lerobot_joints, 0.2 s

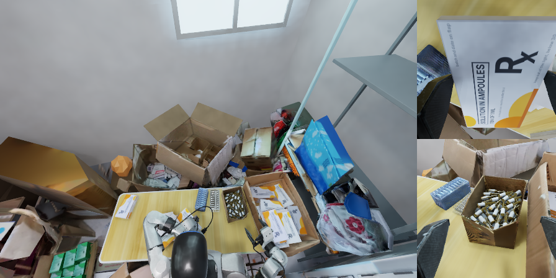R joints 17 -15 -71 -39 21 46 84, 163 -279 215, 88 39 -27, 39 -92 -5, 82. L joints -94 39 -97 -46 8 65 -73, 209 45 118, 20 5 -98, -61 79 -9, 75. Camera -49 -63 1125, 67 -3 -74, -7 -100 -3
{"right_j1.pos": 17.3, "right_j2.pos": -15.2, "right_j3.pos": -70.7, "right_j4.pos": -39.0, "right_j5.pos": 20.7, "right_j6.pos": 46.3, "right_j7.pos": 83.6, "right_grip.pos": 100, "left_j1.pos": -94.5, "left_j2.pos": 39.4, "left_j3.pos": -97.1, "left_j4.pos": -46.4, "left_j5.pos": 7.6, "left_j6.pos": 65.2, "left_j7.pos": -72.7, "left_grip.pos": 91}

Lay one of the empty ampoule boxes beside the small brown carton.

{"right_j1.pos": 17.3, "right_j2.pos": -15.2, "right_j3.pos": -70.7, "right_j4.pos": -39.0, "right_j5.pos": 20.7, "right_j6.pos": 46.3, "right_j7.pos": 83.6, "right_grip.pos": 100, "left_j1.pos": -97.0, "left_j2.pos": 35.8, "left_j3.pos": -100.2, "left_j4.pos": -42.7, "left_j5.pos": 6.2, "left_j6.pos": 57.4, "left_j7.pos": -69.8, "left_grip.pos": 79}
